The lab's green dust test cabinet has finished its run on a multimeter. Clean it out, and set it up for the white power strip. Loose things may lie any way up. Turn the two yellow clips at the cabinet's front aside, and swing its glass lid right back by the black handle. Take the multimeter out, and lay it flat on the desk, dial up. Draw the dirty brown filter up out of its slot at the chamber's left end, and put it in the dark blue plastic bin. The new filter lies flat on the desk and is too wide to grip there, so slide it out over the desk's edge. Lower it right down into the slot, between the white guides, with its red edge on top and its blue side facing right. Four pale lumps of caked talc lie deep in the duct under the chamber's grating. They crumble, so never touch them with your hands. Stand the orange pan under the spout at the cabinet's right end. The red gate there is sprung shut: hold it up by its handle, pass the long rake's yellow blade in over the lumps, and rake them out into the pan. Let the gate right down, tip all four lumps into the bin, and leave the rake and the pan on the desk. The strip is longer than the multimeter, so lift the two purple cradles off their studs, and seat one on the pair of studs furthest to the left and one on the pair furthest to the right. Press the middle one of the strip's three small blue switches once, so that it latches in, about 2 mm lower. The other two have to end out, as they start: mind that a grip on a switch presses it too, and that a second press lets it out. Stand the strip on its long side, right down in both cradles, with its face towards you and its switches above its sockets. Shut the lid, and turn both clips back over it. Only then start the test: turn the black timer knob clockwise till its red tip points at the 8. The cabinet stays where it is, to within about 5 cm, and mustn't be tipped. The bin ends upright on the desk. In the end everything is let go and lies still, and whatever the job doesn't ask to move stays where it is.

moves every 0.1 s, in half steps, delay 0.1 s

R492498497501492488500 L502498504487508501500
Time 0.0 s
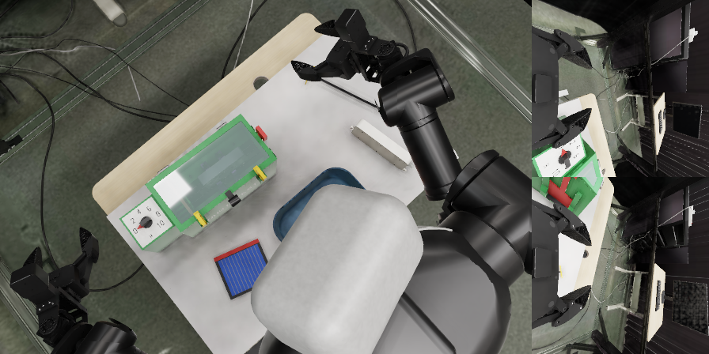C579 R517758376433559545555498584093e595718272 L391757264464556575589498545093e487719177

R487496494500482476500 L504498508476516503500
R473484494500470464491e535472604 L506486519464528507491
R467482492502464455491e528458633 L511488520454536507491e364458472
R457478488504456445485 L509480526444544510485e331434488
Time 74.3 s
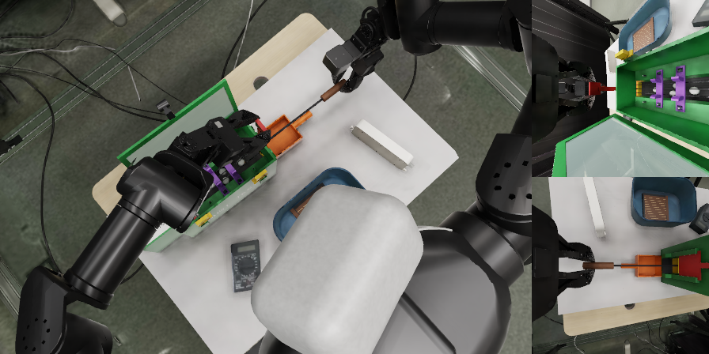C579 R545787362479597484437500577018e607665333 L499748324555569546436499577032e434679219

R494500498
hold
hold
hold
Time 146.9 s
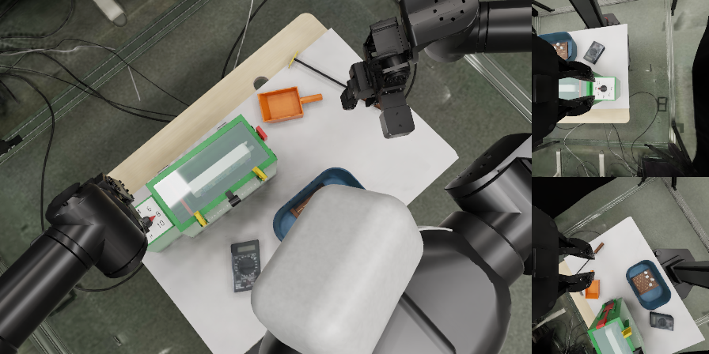C579 R549741334500600499402499478030e627645323 L435745271500600500436500577033e421637206

hold
hold
hold
hold
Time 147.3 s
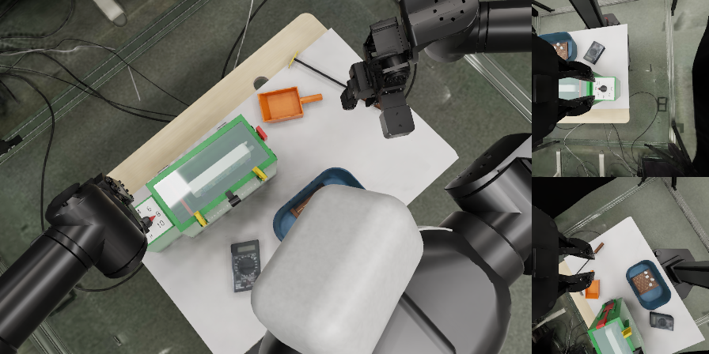C579 R549741334500600499402499478030e627645323 L435745271500600500436500577033e421637206

hold
hold
hold
hold
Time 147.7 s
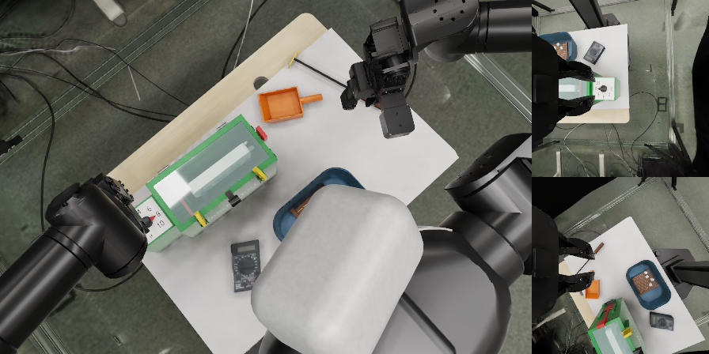C579 R549741334500600499402499478030e627645323 L435745271500600500436500577033e421637206

done
